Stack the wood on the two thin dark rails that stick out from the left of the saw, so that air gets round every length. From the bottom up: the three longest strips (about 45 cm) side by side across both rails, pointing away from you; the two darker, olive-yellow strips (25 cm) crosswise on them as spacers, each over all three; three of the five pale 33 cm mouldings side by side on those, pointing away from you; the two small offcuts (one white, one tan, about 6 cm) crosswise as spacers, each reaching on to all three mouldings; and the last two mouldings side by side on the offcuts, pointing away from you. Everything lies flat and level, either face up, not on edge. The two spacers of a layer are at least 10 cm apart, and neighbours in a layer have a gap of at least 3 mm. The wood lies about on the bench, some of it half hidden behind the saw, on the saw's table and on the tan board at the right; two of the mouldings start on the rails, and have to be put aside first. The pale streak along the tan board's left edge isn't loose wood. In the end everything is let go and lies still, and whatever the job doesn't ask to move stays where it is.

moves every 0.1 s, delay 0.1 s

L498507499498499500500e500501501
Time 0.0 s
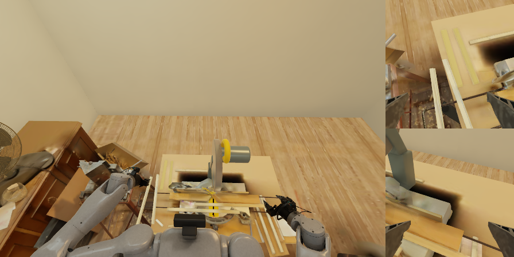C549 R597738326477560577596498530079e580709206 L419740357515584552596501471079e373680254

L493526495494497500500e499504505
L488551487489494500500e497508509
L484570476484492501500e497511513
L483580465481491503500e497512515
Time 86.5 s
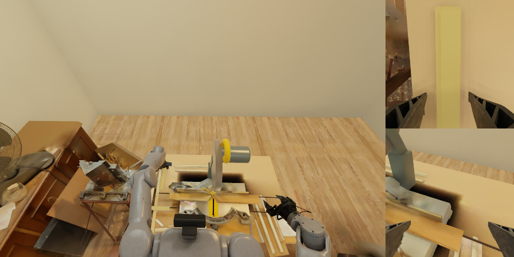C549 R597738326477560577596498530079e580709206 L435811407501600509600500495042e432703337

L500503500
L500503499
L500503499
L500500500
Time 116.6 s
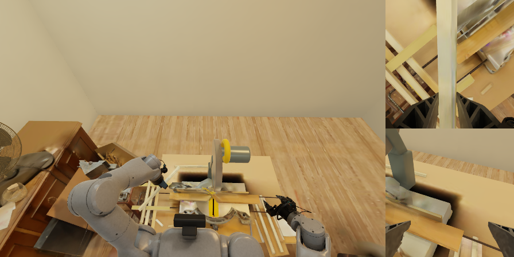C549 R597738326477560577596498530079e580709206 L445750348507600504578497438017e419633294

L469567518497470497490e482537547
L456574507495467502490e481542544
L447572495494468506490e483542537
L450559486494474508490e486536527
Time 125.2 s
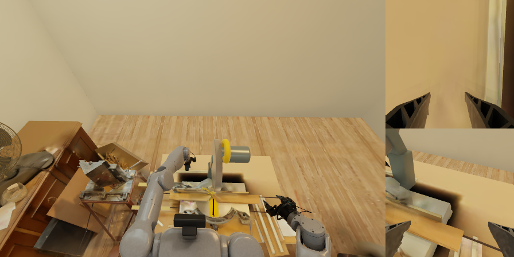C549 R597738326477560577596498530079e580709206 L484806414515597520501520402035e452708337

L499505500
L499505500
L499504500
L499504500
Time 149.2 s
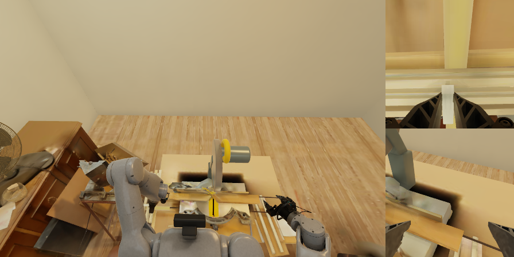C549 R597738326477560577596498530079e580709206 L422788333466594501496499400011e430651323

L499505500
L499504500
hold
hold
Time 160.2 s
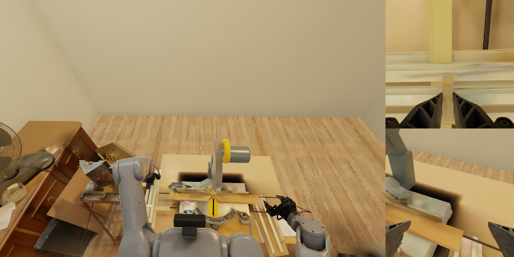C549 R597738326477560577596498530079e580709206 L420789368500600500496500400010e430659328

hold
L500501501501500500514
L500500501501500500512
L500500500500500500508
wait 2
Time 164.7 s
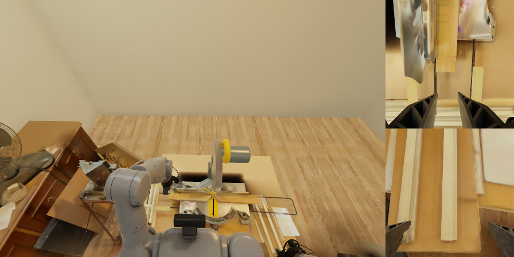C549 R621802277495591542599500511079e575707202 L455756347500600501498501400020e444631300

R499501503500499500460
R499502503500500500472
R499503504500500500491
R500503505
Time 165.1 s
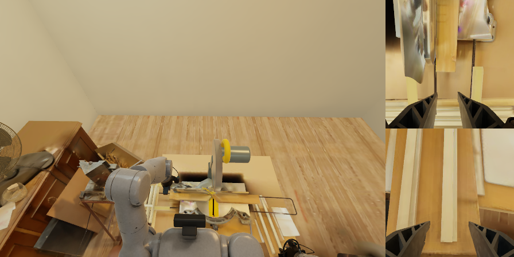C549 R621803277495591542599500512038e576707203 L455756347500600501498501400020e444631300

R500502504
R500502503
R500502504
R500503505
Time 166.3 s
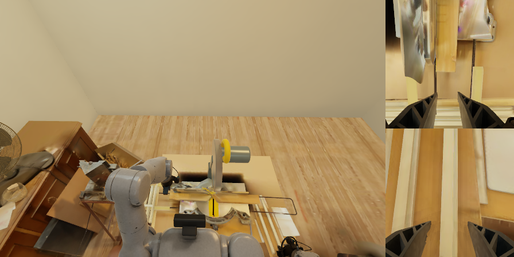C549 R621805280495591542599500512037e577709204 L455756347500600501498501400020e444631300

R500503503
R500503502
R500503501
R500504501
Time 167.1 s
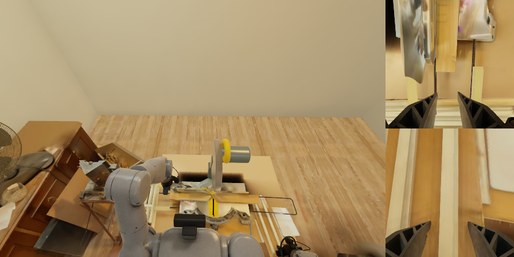C549 R621808281495591542599500512037e578711205 L455756347500600501498501400020e444631300

R500503501
R500503501
R500503501
R500500500
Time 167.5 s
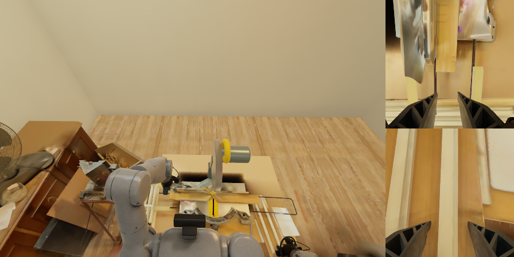C549 R621809281495591542599500512037e578711205 L455756347500600501498501400020e444631300

R500500500
hold
hold
R500500500500500500464
R500500500500500500464
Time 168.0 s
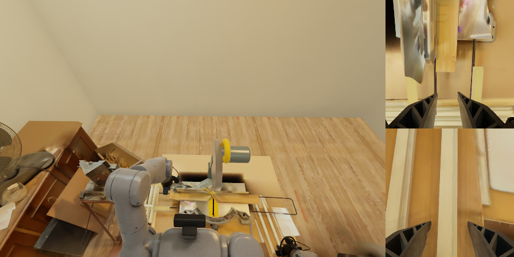C549 R621809281495591542599500512030e578711205 L455756347500600501498501400020e444631300

R500500500500500500478
R500500500500500500483
R500500500500500500483
R500500500500500500483
R501494492
R502489483500499500490
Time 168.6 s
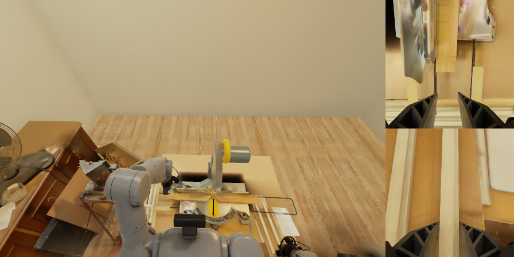C549 R621808281495591542599500512018e578711205 L455756347500600501498501400020e444631300

R502492480
R501497482
R501499483500499500490
R502500483
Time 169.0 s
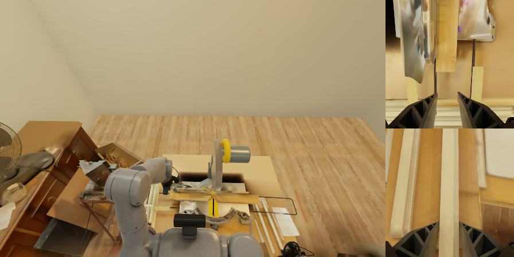C549 R622805274494590542599500514018e576708203 L455756347500600501498501400020e444631300

R502500483
R502500484
R502500483500499500490
R501500488
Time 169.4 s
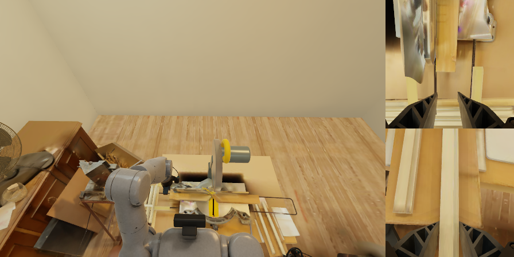C549 R623805268493590543599500515018e574706202 L455756347500600501498501400020e444631300

R501500487
R501499486
R502499483500499500490
R502499484
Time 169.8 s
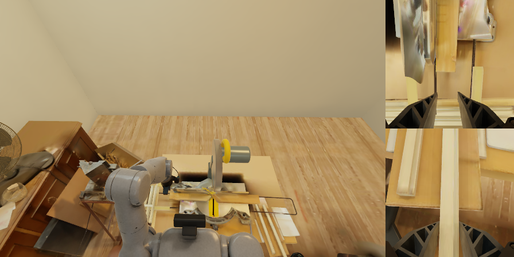C549 R623805263493590543599500516018e573705201 L455756347500600501498501400020e444631300

R502500484
R502500483
R502499483500499500490
R502499488
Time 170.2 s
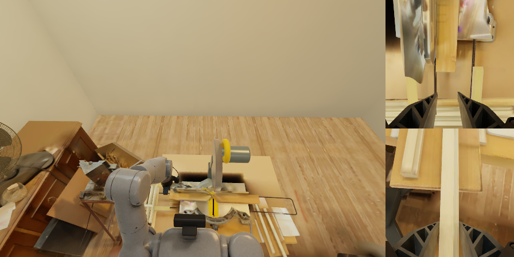C549 R624805257492590543598500517018e572704200 L455756347500600501498501400020e444631300

R502500488
R501499486
R501499483500500501490
R502498484
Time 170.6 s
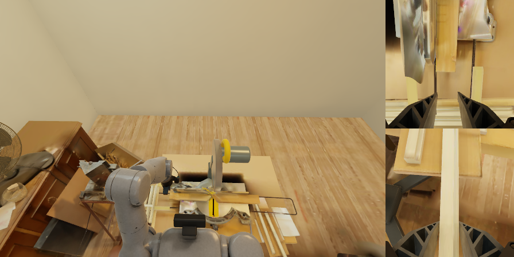C549 R625805252491590543598501518018e572704200 L455756347500600501498501400020e444631300

R502498485499499500490
R502498485
R502499483
R501499488
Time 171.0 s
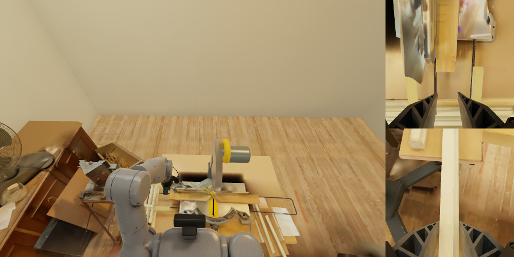C549 R626804247490590542598501520018e572702200 L455756347500600501498501400020e444631300

R496481494496496504490
R492462498493491508490
R491456513493487508490
R487459525494486507490
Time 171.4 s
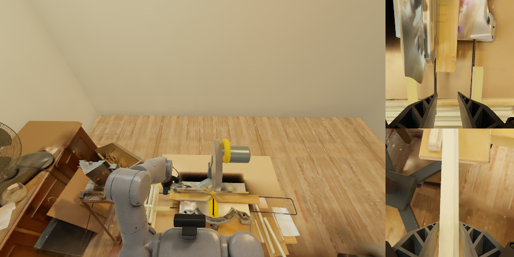C549 R623795245481591535596510527018e574696200 L455756347500600501498501400020e444631300

R484462535497485507490
R483465537498485507490
R483467539499485506490
R483468540500485506490e522477519
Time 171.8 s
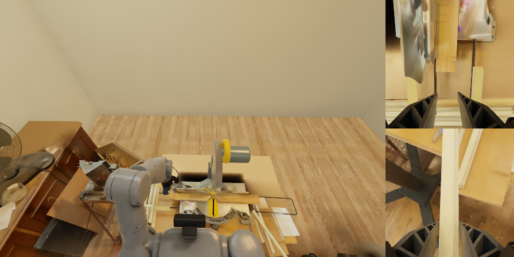C549 R616779258465590525587521544018e580687205 L455756347500600501498501400020e444631300

R490482524501491504490e515482514
R496496505499496501490
hold
hold
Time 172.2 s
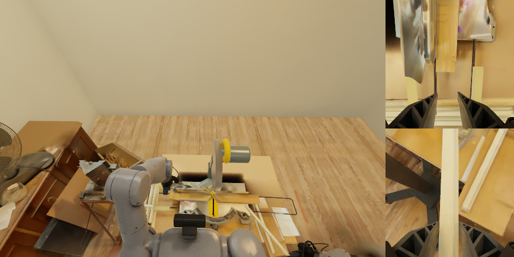C549 R613773266459588522581525553018e585682209 L455756347500600501498501400020e444631300

R495504508500498501490e504503502
R480514529502493503490e513512508
R459523558504485505490e525523518
R437525579505477505490e535530529
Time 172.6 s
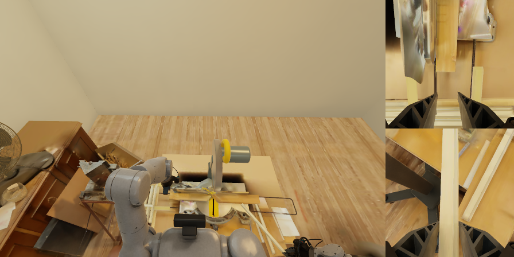C549 R607777272456588520577526558018e588685212 L455756347500600501498501400020e444631300

R419520589507471504490e540533541
R406510587509467502490e541532552
R402499576511464498490e538526560
R405490559512464494490e532517564
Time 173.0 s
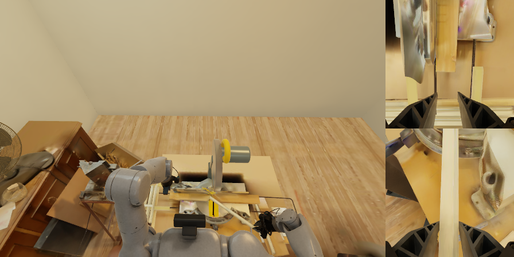C549 R575784303448585508549522584018e602696229 L455756347500600501498501400020e444631300

R416485540512467493490e524508562
R432484524512472492490e517500555
R451486514510479493490e511496543
R470491505506486496490e505496527
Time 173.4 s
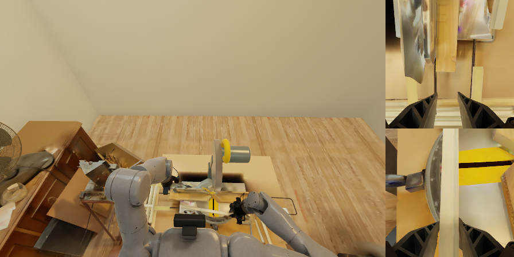C549 R544780316455590502512504599018e610700250 L455756347500600501498501400020e444631300

R488495502503494498490e502498512
R497498501
hold
hold
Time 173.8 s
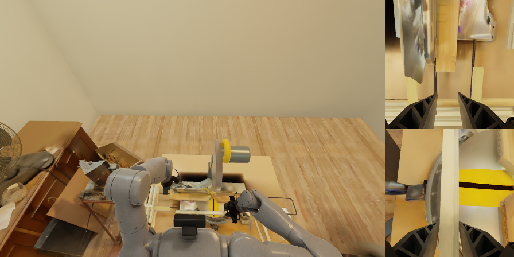C549 R539778317458591502504500600018e611699256 L455756347500600501498501400020e444631300

hold
L504503500e501501502
L517509498501499499500e503504507
L535516495502499498500e505507513
L548523486e507511518
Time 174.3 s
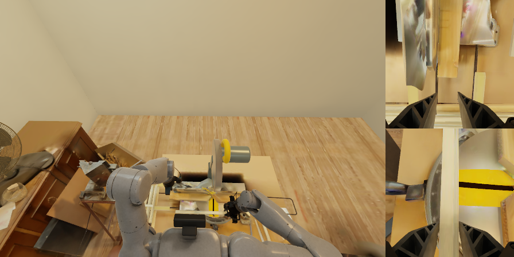C549 R539778317458591502504500600018e611699256 L459758348501600503499503400020e445632302

L555526476500500498500e509514522
L558525467e510516523
L555522458e510518523
L550517452497503500500e510519522
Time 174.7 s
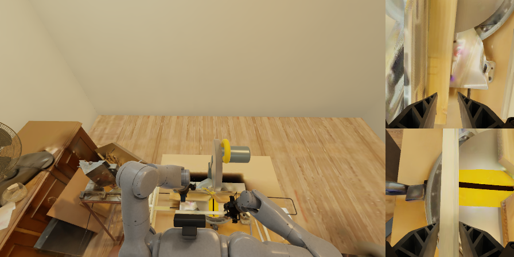C549 R539778317458591502504500600018e611699256 L481768340502600505501505400020e448637310

L541511450496504501500e509519520
L533506455497504501500e507517517
L523502463497503501500e506513513
L514501476497502501500e504508508
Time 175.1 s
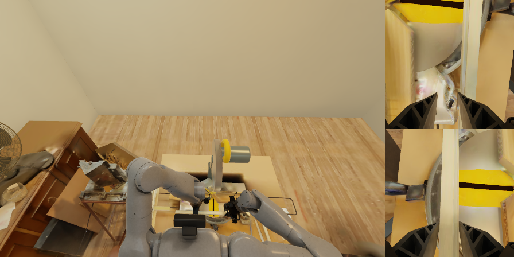C549 R539778317458591502504500600018e611699256 L497772323500600502498502400020e451644317

L506500490e502504503
L502500498
hold
hold
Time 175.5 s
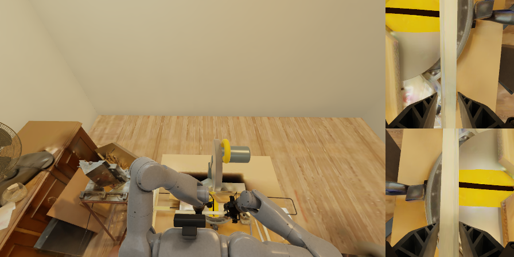C549 R539778317458591502504500600018e611699256 L499772319500600500496500400020e452646318

hold
L501502500500500500516
L501503500500500500516
L500504499500500500509
L500504500
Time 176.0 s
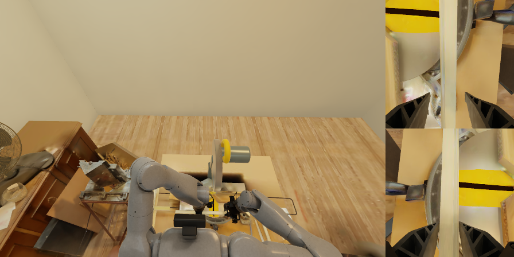C549 R539778317458591502504500600018e611699256 L500772319500600500496500400035e452646319

L499505500
L499505500
L500505500
L500504501
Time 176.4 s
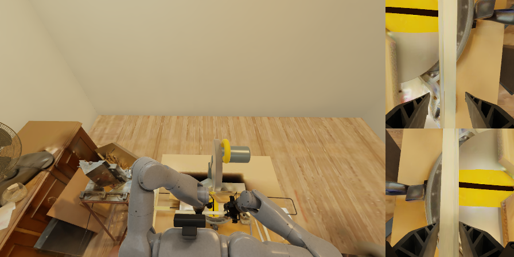C549 R539778317458591502504500600018e611699256 L499774319500600500496500400036e453647319

L500504501
L500505501500501500500
L500505500
L499505500
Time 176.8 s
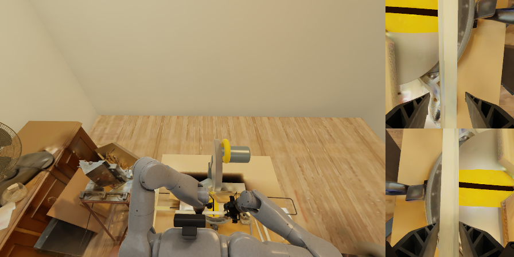C549 R539778317458591502504500600018e611699256 L500776319500600500496500400036e454648320

L499504501
L500504501
L500505501
L500505501
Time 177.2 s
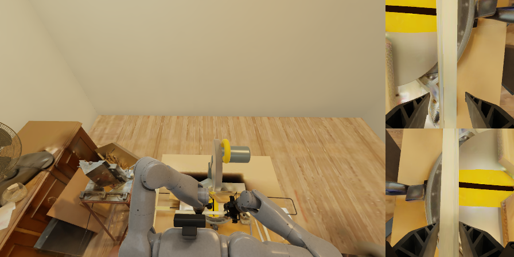C549 R539778317458591502504500600018e611699256 L499777319500600499496499400036e454649321

L500505501
L500504501
L499504500
L500503501
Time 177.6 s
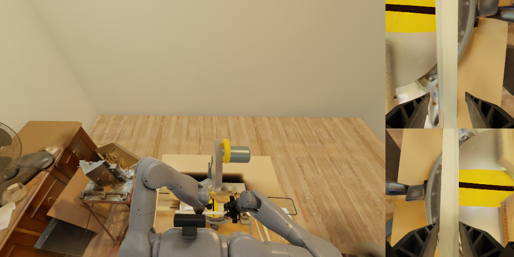C549 R539778317458591502504500600018e611699256 L499779319500600499496499400036e455650322

hold
hold
hold
hold
L500500500501501500464
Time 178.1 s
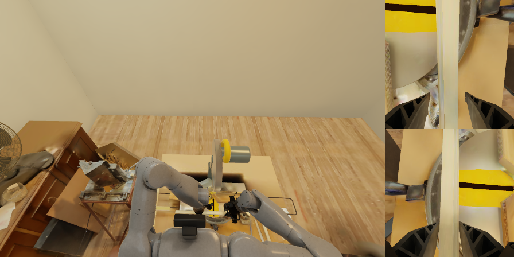C549 R539778317458591502504500600018e611699256 L499779319500600500496500400036e455650322

L500500500500501500464
L499500499500500500479
L500500500500500500483
L500500500500500500483
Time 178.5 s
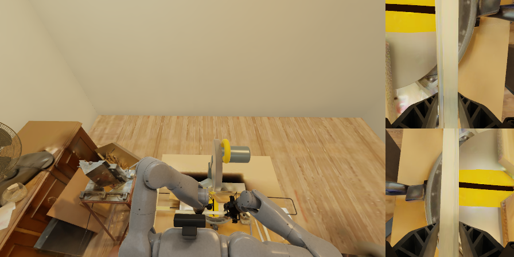C549 R539778317458591502504500600018e611699256 L499779319500600500495500400018e456650322

L500500500500500500483
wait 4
R500500500500500500519
R500500500500500500519
R500500500500500500515
hold
hold
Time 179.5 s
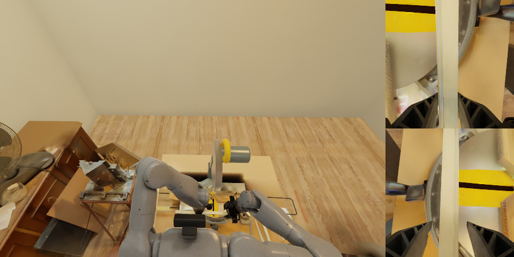C549 R539778317458591502504500600035e611699256 L499779319500600500495500400018e456650322

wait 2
R505488499
R509476498500502500500
R524465499501509498500
R536461495500514497500
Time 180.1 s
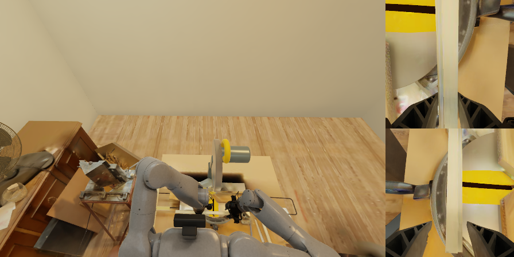C549 R542772315458591501505502600035e610700251 L499779319500600500495500400018e456650322

R541460494501517497500
R543461493501518497500
R544461492501519497500
R545462492501519497500e484491470
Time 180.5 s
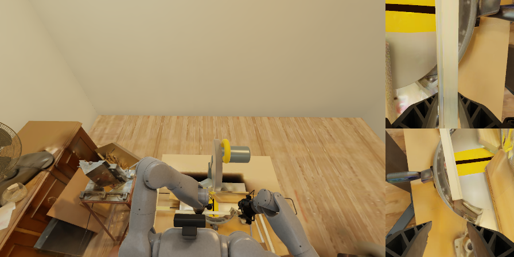C549 R558756312463593507526503596035e604704234 L499779319500600500495500400018e456650322

R545462492501519497500e485471470
R546465487499518497500
R529481490499511497500
R512495496499505498500
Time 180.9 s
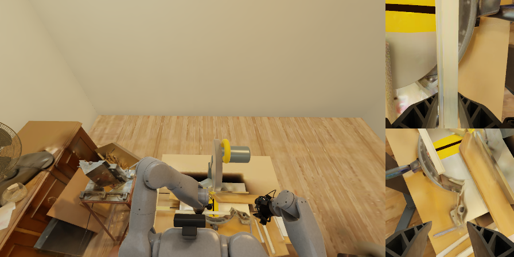C549 R574741309469594517548500588035e599697223 L499779319500600500495500400018e456650322

R502501499
hold
hold
L497487500
L495475500500498500490
